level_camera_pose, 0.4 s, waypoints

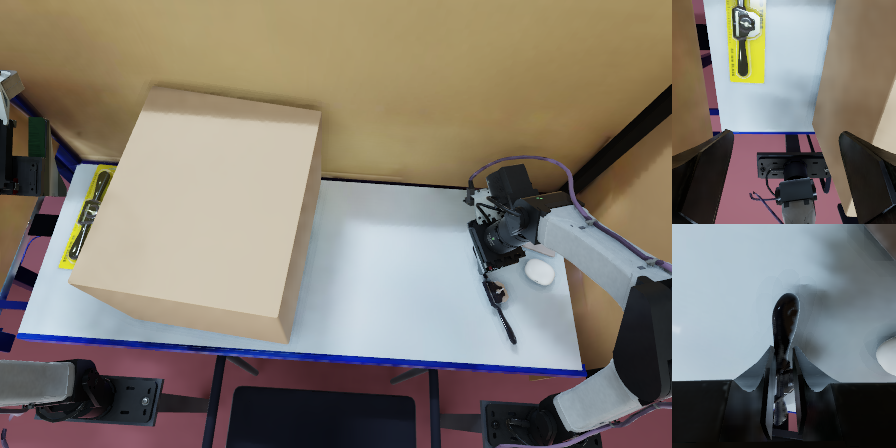R 325 823 272, -7 99 12, 96 3 28, 14. L -428 552 299, 4 90 43, 100 -2 -6, 87. Camera 860, 2 91 40, 100 -3 0
R581706318493599512596503528014 L393638325504590543600498494087

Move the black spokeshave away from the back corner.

R594705312498598518600500507000
